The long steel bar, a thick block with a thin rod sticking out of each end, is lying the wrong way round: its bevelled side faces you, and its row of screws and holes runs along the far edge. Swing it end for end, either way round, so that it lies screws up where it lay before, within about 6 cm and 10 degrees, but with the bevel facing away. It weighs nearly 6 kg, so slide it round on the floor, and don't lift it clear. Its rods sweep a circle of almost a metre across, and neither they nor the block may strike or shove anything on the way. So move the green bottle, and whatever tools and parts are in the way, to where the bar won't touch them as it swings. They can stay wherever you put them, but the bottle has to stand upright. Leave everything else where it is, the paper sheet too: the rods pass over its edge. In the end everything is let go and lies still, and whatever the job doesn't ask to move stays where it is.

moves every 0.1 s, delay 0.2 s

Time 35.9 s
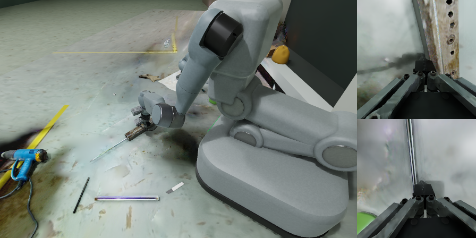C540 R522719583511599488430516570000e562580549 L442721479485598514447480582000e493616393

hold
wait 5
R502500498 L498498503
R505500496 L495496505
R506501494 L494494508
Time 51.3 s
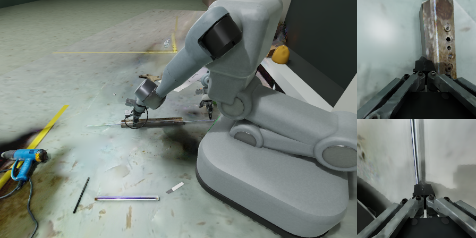C540 R564719512512595470497530595000e583567559 L418720491464592514500485599000e474601409

R501495454495506499500e493507497 L502493528504507503500
R500494450495506499500e491509496 L503492531504508503500
R500493448495507498500 L504492532504509503500
R500500500500500500500 L500500500500500500500
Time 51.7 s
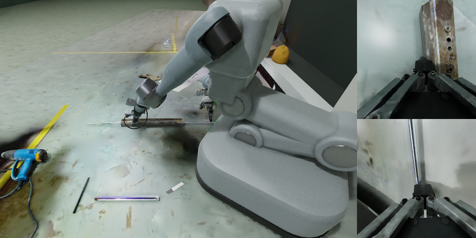C540 R563719504510595469506530595000e582569559 L416720493461591516507486599000e474601411

R500500500500500500500 L500500500500500500500
R500501500501503499500 L502498508
R500499492 L504498506
R500500497 Le499500497
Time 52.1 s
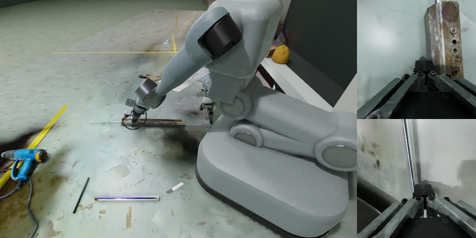C540 R563719500510594469510530595000e582570558 L415721493460590516510486599000e474601410

R500500498
R500500498
R500500498
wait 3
R500499495498498501500 L502498504503500499500
R500498491495496501500 L503497508505500499500
R501497489497497500500 L502495510504500499500
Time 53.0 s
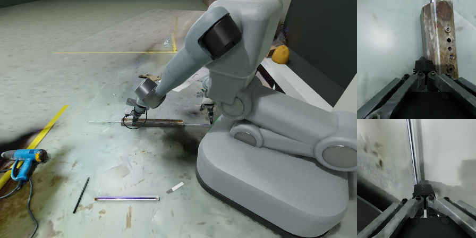C540 R563719498510594468509532594000e582570558 L416720494461590518511485598000e473601410

R501496486 L503494514
R500495482 L504493517
R500495478497501500500e490500499 L504492519502502500500
R500495475496502500500e490501499 L504492520503503500500
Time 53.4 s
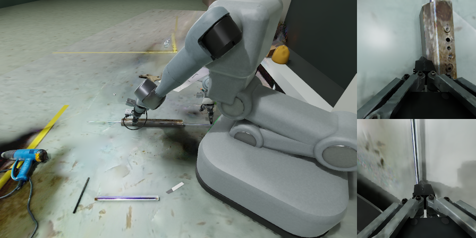C540 R563719498510594468507531595000e581570558 L416720494461590519509483598000e473601409

R500494473496501499500 L504493521503504501500
R500494472496502499500 L504493523503504502500
R499494469496502500500 L504493524503505501500
R498494467495503500500 L505492525504505501500
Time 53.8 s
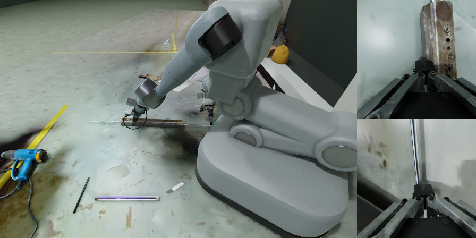C540 R563719495510594469510530595000e579571558 L416720494460590519511485598000e473601410

R498494466495503499500 L505492525504506502500
R498494468496503499500 L505492526504506502500
R497494468496503500500 L506492527504506501500
R497494467496503500500 L506492527504505501500
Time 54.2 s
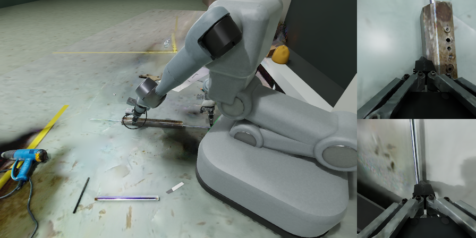C540 R562719490509594468515531594000e578573557 L415720496459589520516485598000e474601411

R496494468496503499500 L506492527504506501500
R496493467495503499500 L507492527504506501500
R495493468495503500500 L507492525504506501500
R495494468496503500500 L507492526504506501500
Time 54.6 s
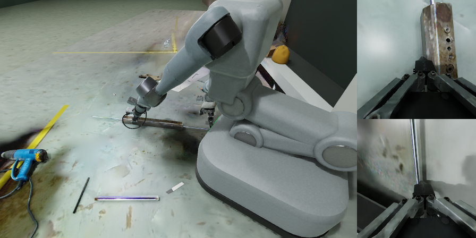C540 R561718484508594467521530593000e578575556 L415720499458588523521485597000e474601412

R495494468496503500500 L508493526504506501500
R494493468496504500500 L508493526504506501500
R494493469496504500500 L508493526504505501500
R493493468495503500500 L509492527505506501500
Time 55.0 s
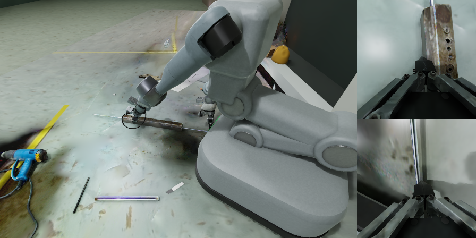C540 R560718478507594467526530592000e577578554 L415720502457586526527485595000e474600413

R493493468495503500500 L510492528505506501500
R492494470496503500500e502511494 L510492527504506501500
R492494470496503501500e502512493 L509493525504506501500
R491493469496503501500 L509493525504506501500
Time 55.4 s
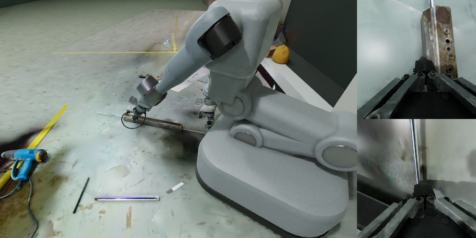C540 R559718472506594466532531590000e577581553 L415720505456585529532484594000e474600414

R491492470496503500500 L510493526504506501500
R490492469496503500500 L511493527504506501500
R500500500500500500500 L500500500500500500500
R500500500500500500500 L500500500500500500500
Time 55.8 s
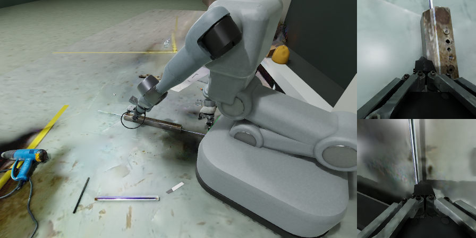C540 R557718468505594466536530588000e578583551 L414720506455584531536485592000e475600415

R501500503
R498500498
hold
hold
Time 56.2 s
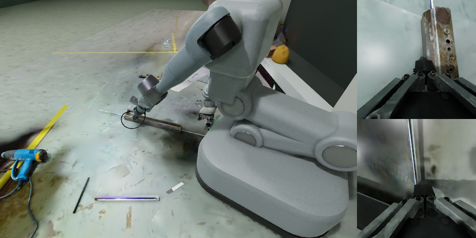C540 R557718467505594466537530588000e577584551 L415720507455584532537485592000e475600415

hold
R499499497498499501500 L503498506502501499500
R497498493495499502500 L505496510504503498500
R497497492497499501500 L507495514504502499500
R496495490 L509493517
R495494487 L510493520
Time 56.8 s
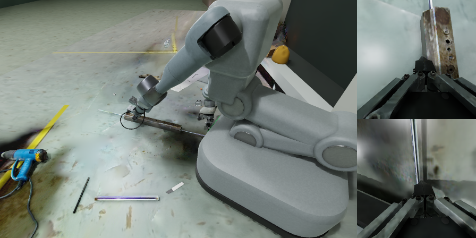C540 R556718466504593463536533587000e577584551 L415720507456583534538483591000e475600415

R493494484498501500500 L511493522502502499500
R492494481497502500500 L511492523503503499500
R491494480497502501500 L511492524504504500500
R490494478497502501500 L511493524504505500500
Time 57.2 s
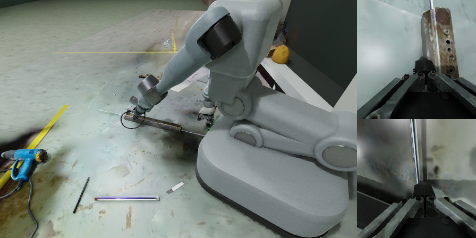C540 R556718466505593465537531588000e577584550 L414720507455583532538485591000e475600416

R490493477496502501500 L511493524504505500500
R489493476496502501500 L511493524504505500500
R488494476496503501500 L512493524504505500500
R488494475496503501500e501510493 L512493525504505500500
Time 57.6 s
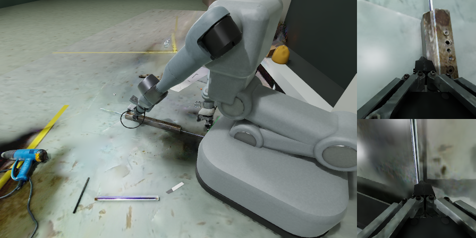C540 R555718463505593465540530586000e576586549 L415719509455582535541484590000e475600416

R488494477497503501500e502509493 L512494524504505500500
R488494477497503501500 L512494523504505500500
R488493476496503502500 L512494522504505500500
R487493476496503502500 L513494522504505500500
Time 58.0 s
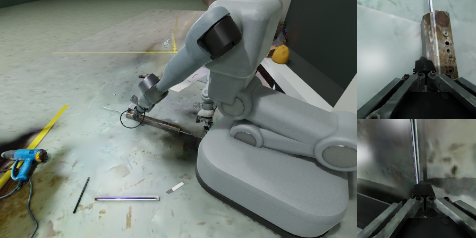C540 R553718459504593464544530584000e576589547 L415719512456581538545484588000e476600417

R487493476496503501500 L513495523504505500500
R487493475496502501500 L514495523504505500500
R487494476497503501500 L514495523504505500500
R487494477497503501500 L515495522504505500500
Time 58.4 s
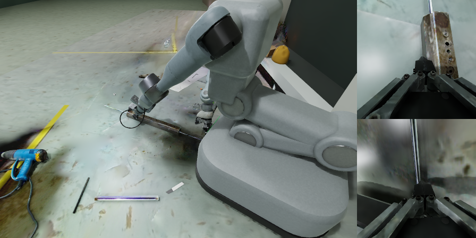C540 R550718454503593463548531582000e576591545 L415719514456580540549484586000e476600418

R487493477496503502500 L515495522504505500500
R487493478496503502500 L515496521504505500500
R487494477497503501500 L516496521504505499500
R486493476497503501500 L516496521503505499500
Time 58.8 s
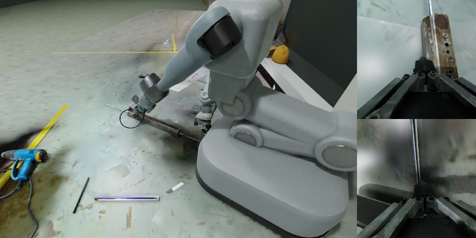C540 R548718450501593463552531580000e575593543 L415719516455578543552484584000e476600419

R486493477496503501500e500509491 L517496521503505499500
R486493478496503502500e501509492 L518496521503506499500
R486493477497503502500 L519496522504506499500
R486493477497502501500 L519497522503506498500
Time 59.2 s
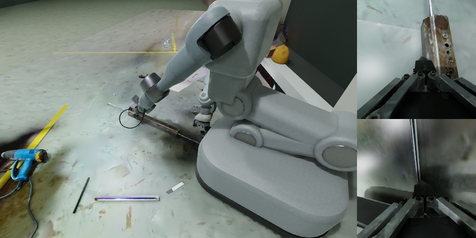C540 R546718446501593463555531577000e574596541 L416719517456577545556484582000e477600420

R485493477496502501500 L518497521503505498500
R485493478496503502500 L518497520502506498500
R485493478497503502500 L519497520503506498500
R485493478497503502500 L519497520503506498500
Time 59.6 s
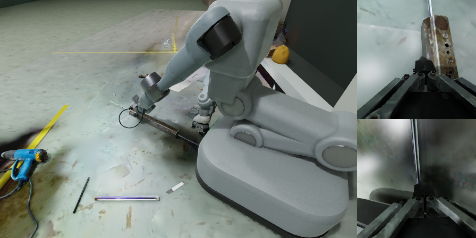C540 R543717442500593462558531575000e573598538 L417719519458577548559483579000e477600420

R484493478496503502500 L520497520502506498500
R485493478496503502500 L520497520502506498500
R484493478497503502500e500509490 L521498520503506498500
R484493478497503501500e500509489 L521498519503506498500
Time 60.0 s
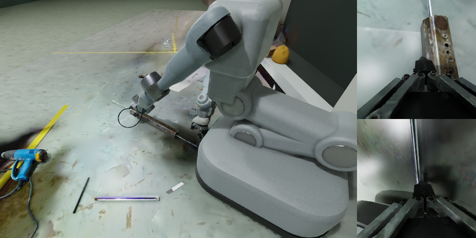C540 R541717438499592462562531572000e573600536 L417719521460577550563484576000e477599421

R484493478497503501500 L520498518502505498500
R483492479497503502500 L521498519502505498500
R483492479496504502500 L522498519502506498500
R483493479496504502500 L523498519503506498500
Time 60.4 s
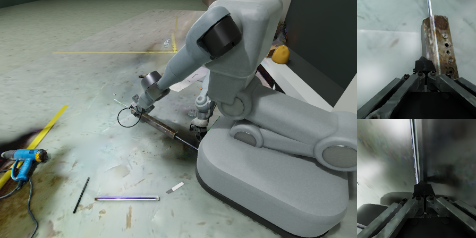C540 R538717433498592462565530569000e573603532 L418719522461576552566484573000e477599422

R483493479497503502500 L523498519503506497500
R484492481497502502500 L522498518502506497500
R485492483497502503500 L522498517502505498500
R487493485497502503500 L521498517502504498500
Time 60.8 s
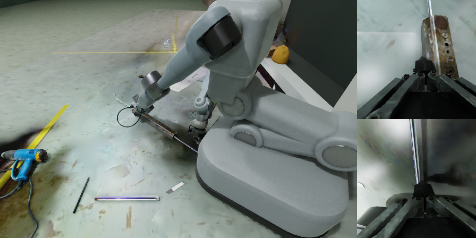C540 R535717430497592461569530566000e572605530 L419719524464576554569484570000e477599423

R488493486497501502500 L521498517502504497500
R495498496497500502500 L509501506502504497500
R502503506497500502500 L497502495503503497500
R502502505 L498502495502502498500
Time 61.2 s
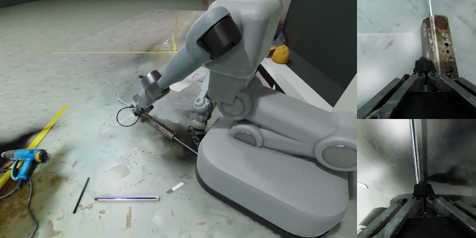C540 R534717428496592461569531565000e572606529 L420719524465576554571483569000e477599423

R502502504e507501500 L499502496
Re505502499 L500502498
L500501498
R500501502 L500501498
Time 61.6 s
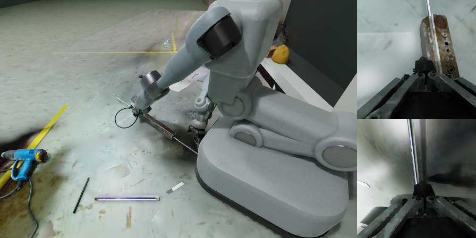C540 R534718429494591458569534564000e574605530 L420719524468576557572480566000e477599422

R500501502 L499501498
L499501498
hold
hold
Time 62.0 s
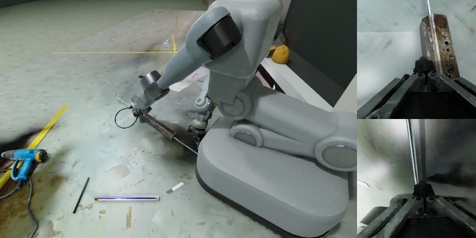C540 R534718429494591458569534564000e575605530 L420719524468576557572480566000e476599421

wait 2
R502493503 L498492497
R505486505 L495484495
R502473506501500501514 L497469495500500500500
R500463507501500502506 L503458497
R493464518502500503510 L514461485498501498500
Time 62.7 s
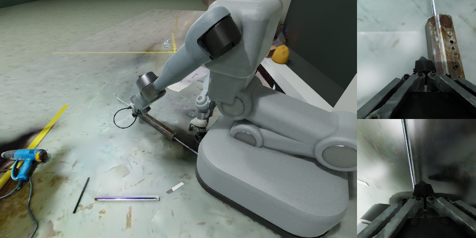C540 R536715432494591459569533564001e576603533 L418716519467577555571482568000e472597415

R489470530504501504505e514483519 L522469473495501497500
R484479546507501505520e518482519 L527479460493501497500e488492450
R484486552509501505517 L530485453492501497500e494496450
R482489557510502506526 L532489448491500496500
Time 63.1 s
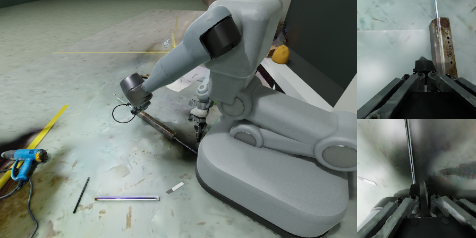C540 R534703442491593465568532566013e580597541 L421705507468581549570486570000e461591397

R482490558509502506518 L531489448491500496500
R483490559509502506526 L529487449492500497500
R482490559510501506519e520483512 L529489446491500497500
R482491556509501506526e520486509 L530491445490500496500e506493462
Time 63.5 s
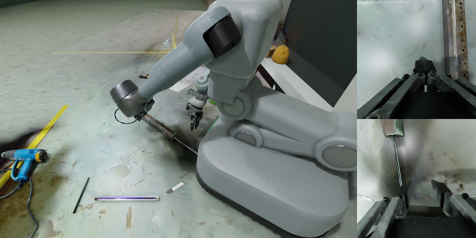C540 R527700467483596479568527568042e586588548 L432701483471589536569493572000e459588378

R482492555509502505518 L529491445490500496500e507493463
R474495548509502505518 L530491449491499497500
R463497542509501505510 L530491451491499497500
R452502531508501505506 L542496464491500496500
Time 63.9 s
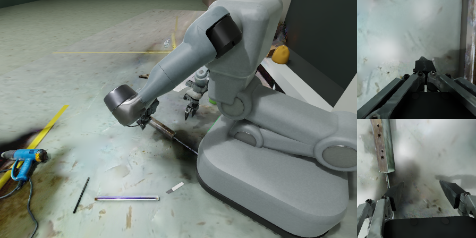C540 R520697490475597492567523571071e591582552 L442699459475595521568502574000e461584363

R443505524508501505500e475519488 L550501473490500497500
R439506520508501505500e471524483 L562505486491500496500
R441508519507502504500 L566507493491500496500
R441509519507502504500 L568508496491500496500
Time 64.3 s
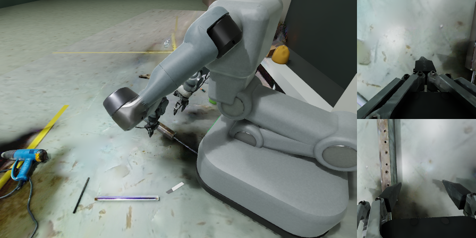C540 R499698503468595505566519573079e583585550 L459698443479598505567511574000e463584359

R439508522508502504500 L567508495490500497500
R439508522508502504500e464517477 L567508493490500497500
R439507521508502504500e466517474 L567508493490499496500
R442509520507502504500 L566509492490499496500
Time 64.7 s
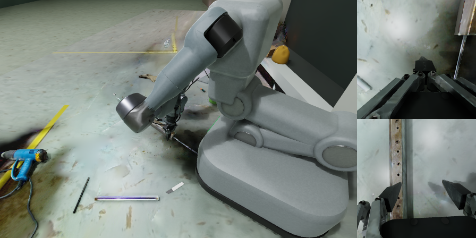C540 R475701510463592515566515573079e569591543 L485701439483598491567519572000e468595368

R442510520507502504500 L564509493490499497500
R442507523508502504500 L563509491490499497500
R445507522508502503500 L553508493490501499500
R459506518506501502500e470505469 L538507495492501500500e502499553
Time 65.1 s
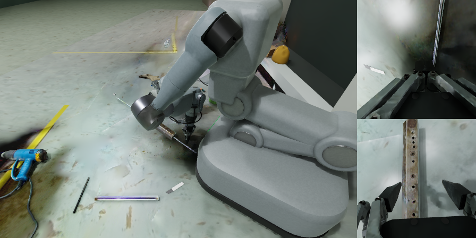C540 R451705517458587525567512573079e554596532 L514705435490596476566525571000e474604383

R470505514505501502500e479505474 L526506498495501500500
R487505508 L510504500
R497503501 L503501500e499498508
Le497496506
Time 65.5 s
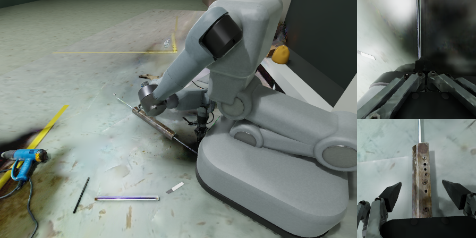C540 R435706523455583532567508574079e542597522 L530707433491594466568531567000e475604401

R499500498 L498500504
R499500498 L500500504
L500500503
L499500502
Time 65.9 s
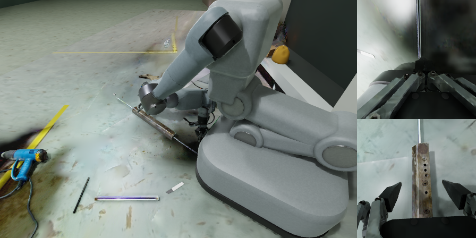C540 R435707524455583533568508573079e541597520 L530707432491593465568531567000e475604403

L499500502
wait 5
R500510501 L499510500
R500520502499501500500 L498520499
R504527504 L498526496
R505528507 L499528495e505501511
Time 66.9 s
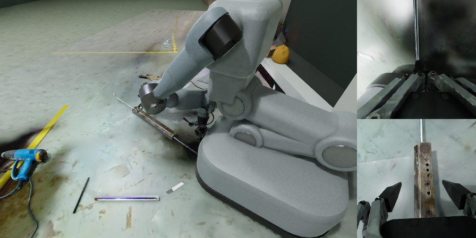C540 R434709523454583532567509573079e540598519 L529710434491594467567530568000e475604403

R506523508 L498522494e501499511
R507517509 L492516493
R506510509 L494509494
R504505506 L496505494
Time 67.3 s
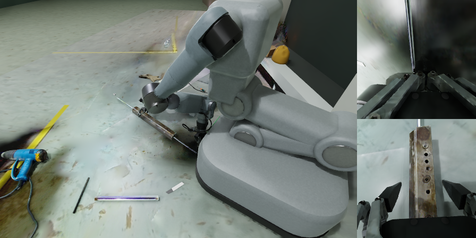C540 R435719524455583532568509573079e538600512 L529719433491594467567530567000e477605406

R502502503 L499502495
L500501496e499498503
L501500497e499498504
hold
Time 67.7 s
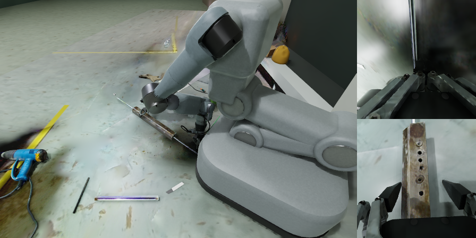C540 R436720525455583532568509573079e538601511 L527721432491594466567531567000e476605405

hold
L501500498
L501500498
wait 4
R504500504 L497500498
R507501508 L494501496
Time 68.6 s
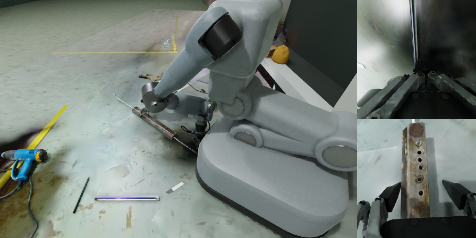C540 R436721526455583532568509573079e538601512 L528721431491594466567531567000e476604406

R508502511 L492500495
R511504515 L493500495
R513505519 L490500492500501501500
R516506523502502498500 L487500490e492493501
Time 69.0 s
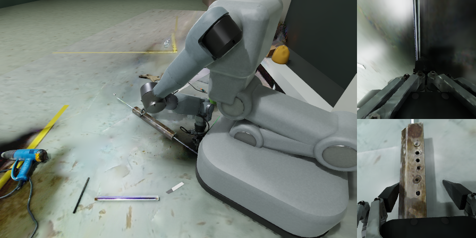C540 R437720526453583530567511573080e540601514 L527721430492594467567530568000e475603405

R517506523502504497500 L485500488498502502500e491492503
R517506522502505496500 L483500486497503503500
R518506521502506496500 L481500484498504503500
R518506522502507496500 L478500482498504503500
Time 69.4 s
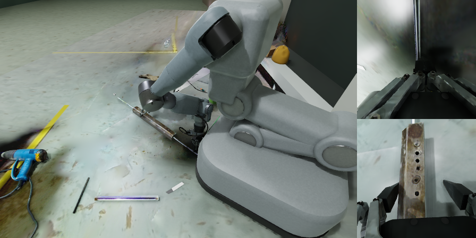C540 R437720527453583529567512573082e541601515 L526721429493595468569528567000e472601405

R519506521502507496500 L476500479497505503500
R519506520502507496500 L476500480497505503500
R519505519502507496500 L474500479498505503500
R519506519501507496500 L473500479498505503500
